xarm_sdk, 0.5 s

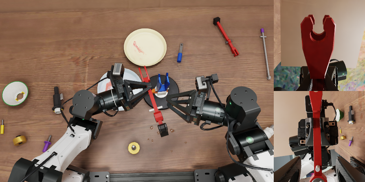R 216 -49 287, 31 93 -18, -10 -15 -98, 42. L 265 11 277, 26 -96 10, 7 12 99, 12. Camera 36 40 917, 32 1 -95, -2 -100 -1
right.set_servo_cartesian([216.0, -49.3, 287.2, -100.1, 2.5, -18.7])
right.set_gripper_position(380)
left.set_servo_cartesian([264.5, 11.0, 277.1, 84.1, 5.6, 14.7])
left.set_gripper_position(107)

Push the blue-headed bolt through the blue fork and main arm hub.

right.set_servo_cartesian([309.3, -58.6, 293.0, -112.5, -9.6, -30.4])
right.set_gripper_position(384)
left.set_servo_cartesian([264.5, 11.0, 277.3, 84.1, 5.6, 14.7])
left.set_gripper_position(0)
